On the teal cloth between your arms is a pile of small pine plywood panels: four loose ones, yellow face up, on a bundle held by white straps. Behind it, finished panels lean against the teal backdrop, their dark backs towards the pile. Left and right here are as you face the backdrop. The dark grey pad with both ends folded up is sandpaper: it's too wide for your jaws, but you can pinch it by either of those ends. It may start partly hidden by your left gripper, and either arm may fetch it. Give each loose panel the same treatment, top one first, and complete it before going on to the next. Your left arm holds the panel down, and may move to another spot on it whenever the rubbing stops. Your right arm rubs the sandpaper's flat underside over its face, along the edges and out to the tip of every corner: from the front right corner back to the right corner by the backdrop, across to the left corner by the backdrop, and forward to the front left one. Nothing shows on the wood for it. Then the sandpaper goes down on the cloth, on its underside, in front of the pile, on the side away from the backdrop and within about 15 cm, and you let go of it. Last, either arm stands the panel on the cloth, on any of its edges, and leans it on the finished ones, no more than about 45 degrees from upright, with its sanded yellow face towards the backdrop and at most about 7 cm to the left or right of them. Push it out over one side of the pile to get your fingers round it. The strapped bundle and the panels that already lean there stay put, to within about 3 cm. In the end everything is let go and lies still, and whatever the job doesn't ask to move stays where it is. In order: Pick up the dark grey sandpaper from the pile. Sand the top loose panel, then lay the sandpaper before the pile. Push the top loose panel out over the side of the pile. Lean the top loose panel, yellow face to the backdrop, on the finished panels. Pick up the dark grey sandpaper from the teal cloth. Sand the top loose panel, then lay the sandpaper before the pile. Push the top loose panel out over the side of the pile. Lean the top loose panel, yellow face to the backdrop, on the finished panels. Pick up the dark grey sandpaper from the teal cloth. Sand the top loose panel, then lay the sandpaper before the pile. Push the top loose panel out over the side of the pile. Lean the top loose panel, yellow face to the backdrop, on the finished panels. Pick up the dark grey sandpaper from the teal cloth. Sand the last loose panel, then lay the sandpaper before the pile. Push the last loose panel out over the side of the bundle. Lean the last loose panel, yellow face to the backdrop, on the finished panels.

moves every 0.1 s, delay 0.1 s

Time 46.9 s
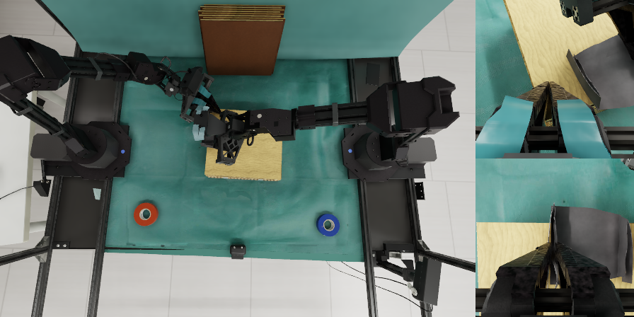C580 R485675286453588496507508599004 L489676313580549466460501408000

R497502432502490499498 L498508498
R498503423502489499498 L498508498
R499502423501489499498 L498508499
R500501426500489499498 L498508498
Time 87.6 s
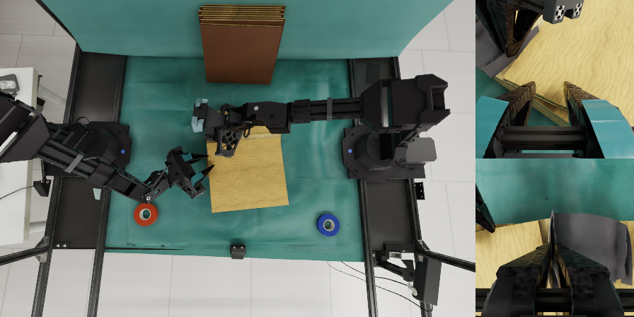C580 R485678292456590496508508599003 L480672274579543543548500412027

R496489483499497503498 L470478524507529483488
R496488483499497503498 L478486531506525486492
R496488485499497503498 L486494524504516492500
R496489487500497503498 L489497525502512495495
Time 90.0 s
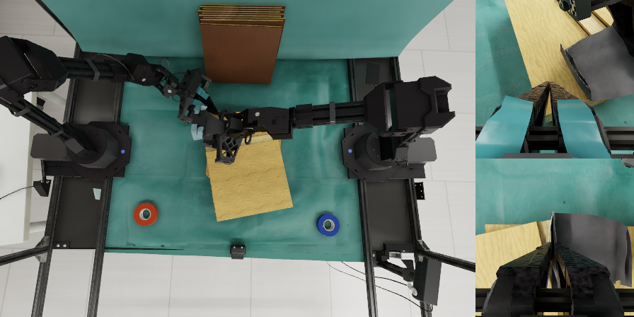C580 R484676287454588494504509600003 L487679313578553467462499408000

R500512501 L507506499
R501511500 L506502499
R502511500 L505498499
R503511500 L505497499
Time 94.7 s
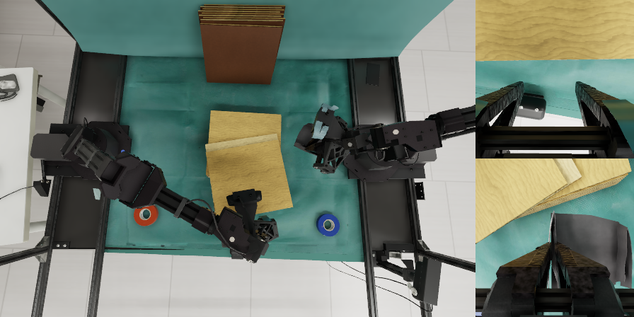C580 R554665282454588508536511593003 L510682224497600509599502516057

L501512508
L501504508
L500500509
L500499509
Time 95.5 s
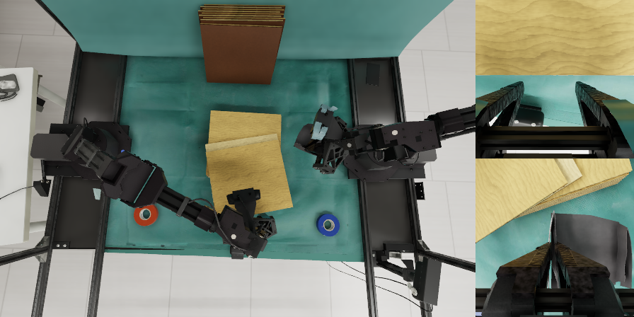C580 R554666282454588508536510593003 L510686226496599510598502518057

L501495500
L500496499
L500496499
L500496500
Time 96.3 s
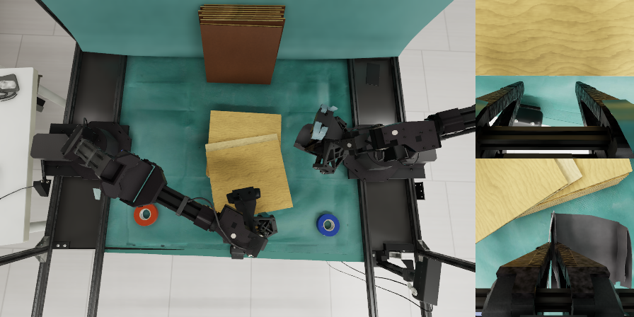C580 R554665282454588508536510593003 L510685226496599510598502518057

L496500504
L493500509
L493500513
L496501518
L497501519
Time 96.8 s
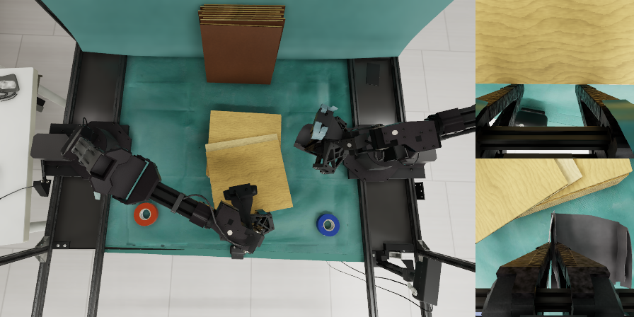C580 R554665282454588508536510593003 L507685230497599510598502518057

L497501521
L496503523500501500500
L494504523500503501500
L494504523501504501500
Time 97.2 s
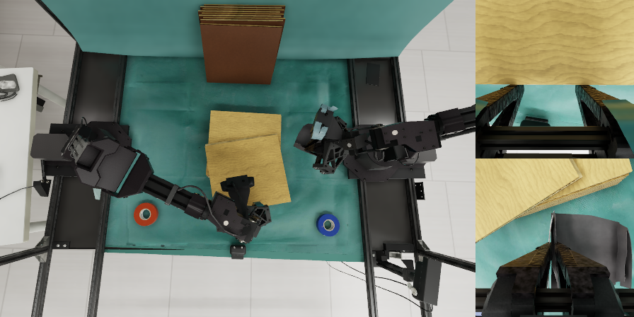C580 R554665282454588508536510593003 L505684235497600509599501516057

L493505523501504501500
L494505524501504501500
L494506526501504501500
L494506528501503501500
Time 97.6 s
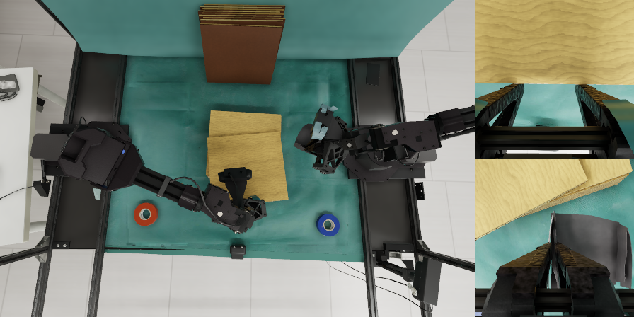C580 R554665282454588508536510593003 L502683240498600509600501508057

L495506529501503501500
L495507529502503501500
L495507529502503501500
L495508529502503502500
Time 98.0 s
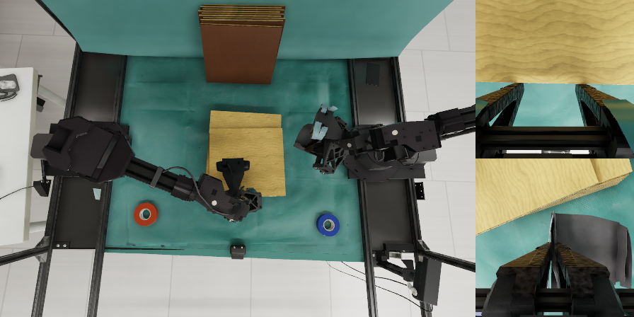C580 R554665282454588508536510593003 L500683246500600509600500502057

L495508530502503502500
L496508530501503502500
L496508530501503502500
L497508529501502502500
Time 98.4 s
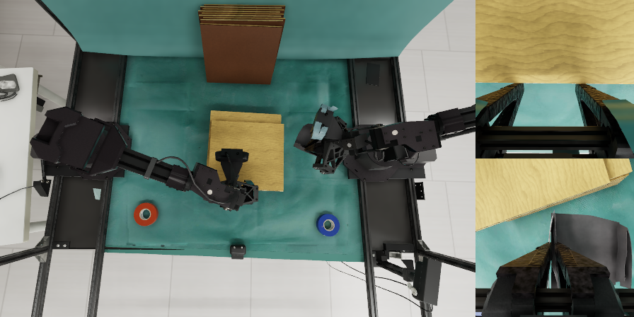C580 R554665282454588508536510593003 L498683252500600509600500496057

L496509528502502502500
L498509522
L499509516
L500510512
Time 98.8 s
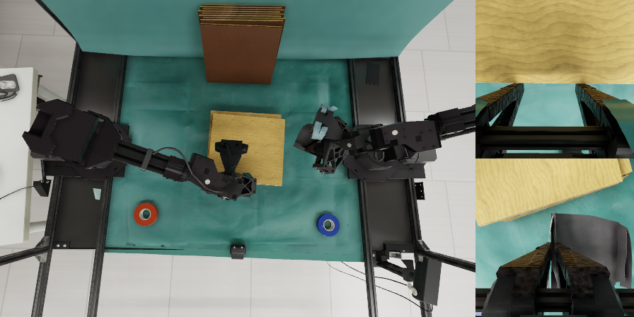C580 R554665282454588508536510593003 L497682257500600509600500493057

L500509511
L500509511
L500508510
L500508508
L500506504
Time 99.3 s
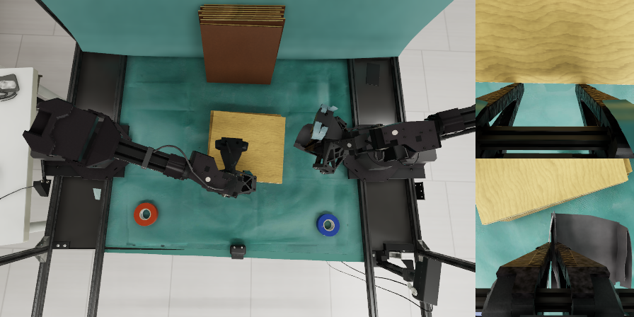C580 R554665282454588508536510593003 L497683259500600510600501494057

L499505501
L499504500
hold
hold
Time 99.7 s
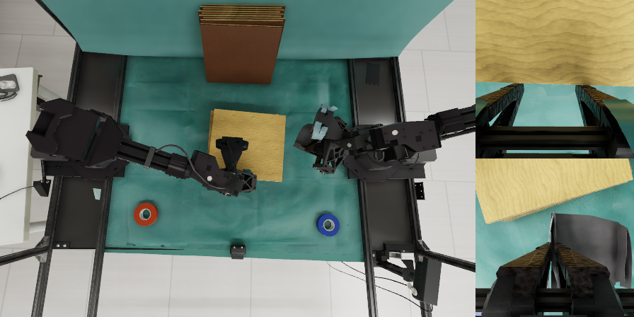C580 R554665282454588508536510593003 L497685260499599510600502494057

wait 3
L500497495
L500495490
L500486490498502497500
L501477489497505493500
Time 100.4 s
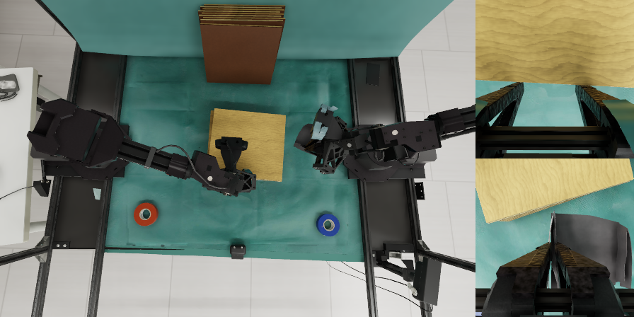C580 R554665282454588508536510593003 L497685260498599510600503495057

L501461489490511486500
L500448488483515480500
L497455494477521471494
L495468499474525463494
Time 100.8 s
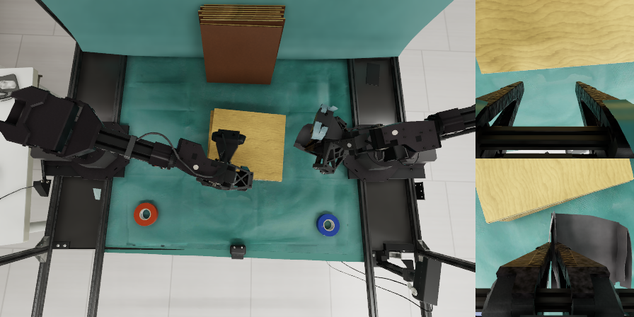C580 R554665282454588508536510593003 L496673260517598493596482480056

L494479504483521457492
L494484506493514454495
L493489505508510456494
L493491507518505459500
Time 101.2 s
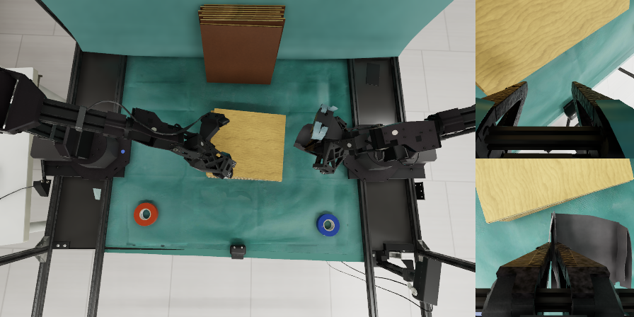C580 R554665282454588508536510593003 L494670265559577476568437463047

L495490502522503468495
L495493496520503480500
L496495494515502490500
L494497500524498489500
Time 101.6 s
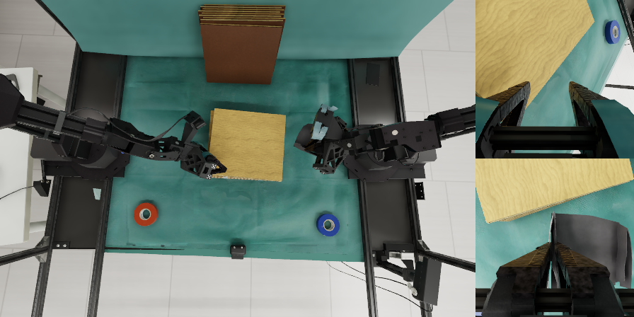C580 R554665282454588508536510593003 L492669270578562491547432443043

R493502495 L493502503538496492500
R486504491 L492506503550496497500
R472507480500500500498 L492516500548494507500
R462509473 L494519499543493511500
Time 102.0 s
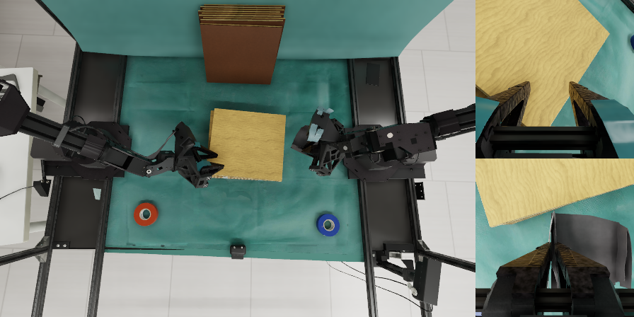C580 R549667279454589508538511592003 L489672274579555527549470418043

R453511466501500501498 L499512495530495510495
R448511464 L500507492520496508495
R459515471501500501498 L501506490510499504500
R472518480 L501508488505501501500
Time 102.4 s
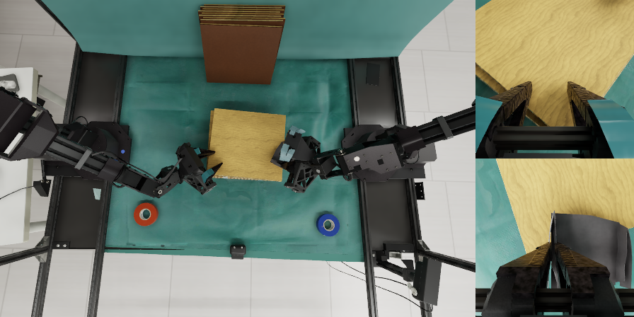C580 R533672267455589509539510592003 L488677277570552549557501418039

R487518491 L502509486502503499500
R494516496 L502509486501503499500
R499509499 L501508486501503500500
R501505500 L500508486500503501500
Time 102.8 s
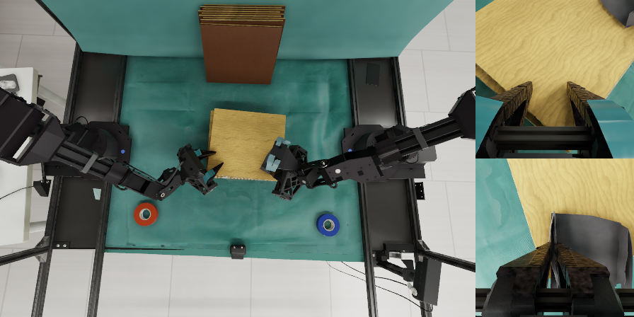C580 R529677265453588510538510592003 L489677277571549550558501418038

R504504500 L499508486500503502500
R504504500 L499508487500503502500
R504504500 L499508487500503502500
R504504500 L499508487500503502500
R505504500 L498508486500503503500
R504504500 L498508487500503503500
R504504500 L499507486500503502500
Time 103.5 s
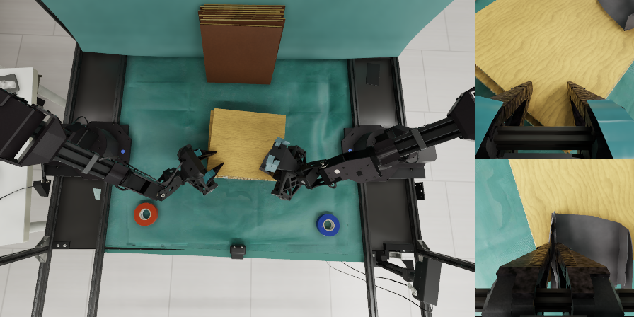C580 R529677265453588510538510592003 L489677277571549551558501418038

R505504500 L499508486500503502500
R504503500 L499508486500504502500
R505503500 L499508486500504502500
R505504500 L498508486500503502500
R505503500 L498508487500503503500
R504504500 L498508487500503503500
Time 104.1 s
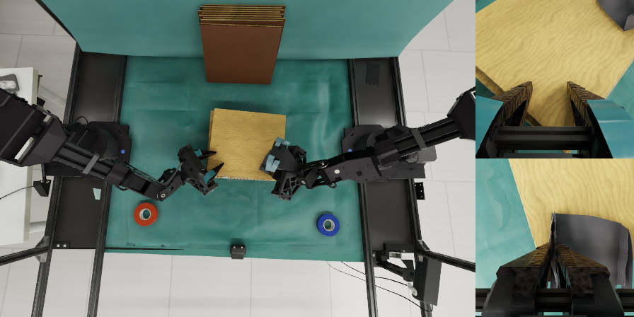C580 R529677265453588510538510592003 L489677277571549551558501418038

R504504492501500498498 L499508493500503502500
R503502483503500497498 L500507499500503502500
R502501477504500497498 L500507498500503502500
R501500472503498498498 L498508497499502503500
R504496490502495498498 L497508497500501503500
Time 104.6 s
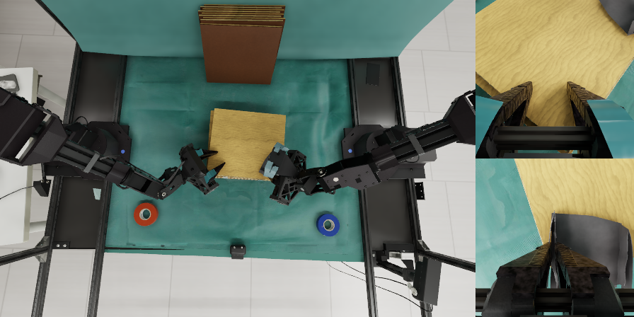C580 R528677261455588514540506592003 L491677277572549549556501417038

R506493509501493499498 L496508496
R507495531500493499498 L496508496
R506498546499493500498 L496508497
R506503554499493500498 L496508496
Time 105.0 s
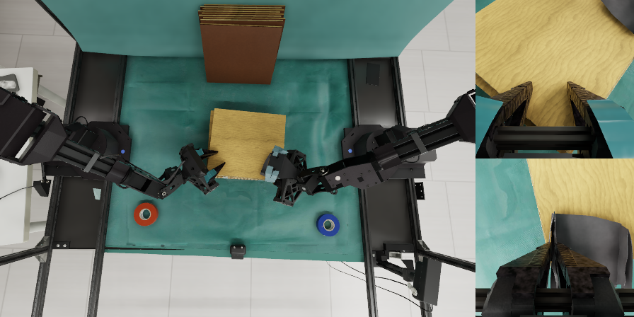C580 R529676266455589509528504596003 L491677277572549549556500417038

R507505554499493501498 L496508497
R509504553499495501498 L496508497
R510503554499497500498 L496508496
R511503555498498499498 L496508496
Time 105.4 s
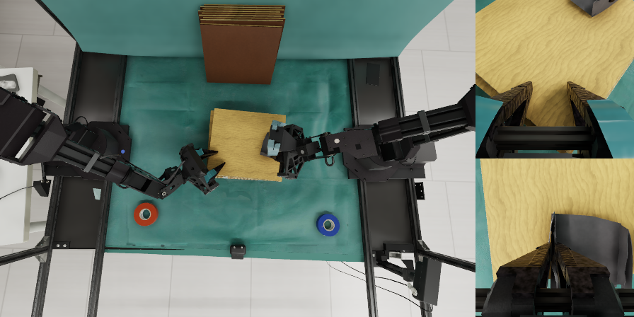C580 R530677283453588504515504599003 L491677277572549549556500417038

R511503555498499499498 L496508496
R511503554498499499498 L496508497
R511503552498498499498 L496508496
R509503542 L496508496
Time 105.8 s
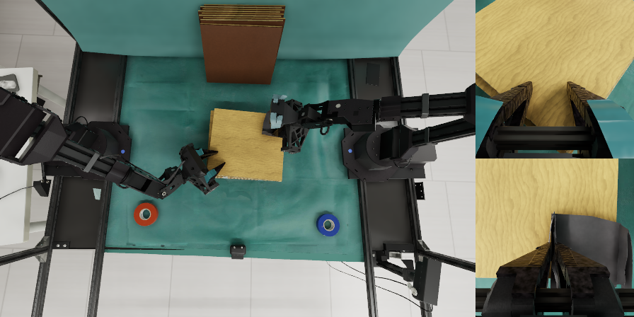C580 R533677301453588501508503600003 L491677277572549549556500417038

R507502534498501499498 L496508496
R505502520 L496508497
R504502512 L496508496
R504502507 L496508496
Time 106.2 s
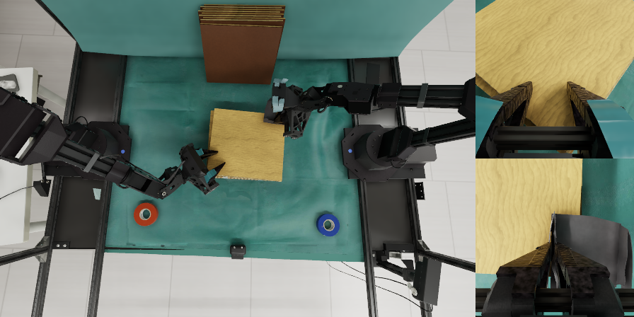C580 R533677307453588499507505600003 L491677277572549549556500417038

R504502507 L496508496
R504502507 L496508496
R504502506 L496508496
R503501504 L496507496
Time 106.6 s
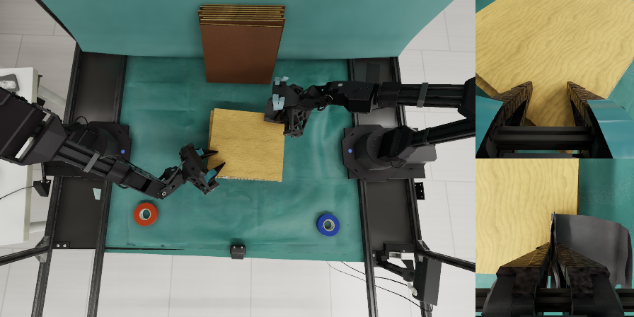C580 R534677308453588499508505600003 L491677277572549549556500417038

R502501502 L496508496
R502501502 L496508496
R502501502 L496508496
R502501502 L496508497
R502502502 L496508497
R501501502 L496508496
R502501502 L496508496
R502501502 L496508496
R502501501 L496508497
R502502501 L496508497
R502502501 L496508496
R501495501 L496508496
R502490501 L496508496
R491490502 L496508496
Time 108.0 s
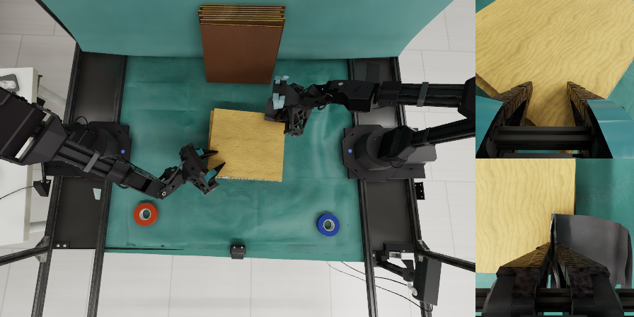C580 R535677309455589499508505600003 L491677277572549549556500417038

R480490500 L496508496
R465494500 L496508496
R457498499 L496508496
R451501496500498502498 L496508496
